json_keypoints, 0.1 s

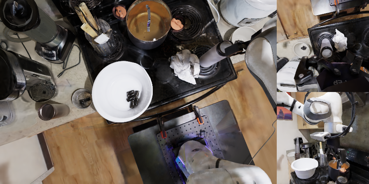R 382 -239 323, 0 -1 -100, 21 98 -1, 85. Camera 351 167 916, 6 -3 -100, -37 -93 0
{"arm": {"points": [382.5, -237.7, 442.6, 371.4, -290.0, 323.0, 393.4, -187.1, 322.3]}}

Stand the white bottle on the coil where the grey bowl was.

{"arm": {"points": [383.6, -238.9, 444.4, 372.4, -291.2, 324.8, 394.4, -188.3, 324.1]}}
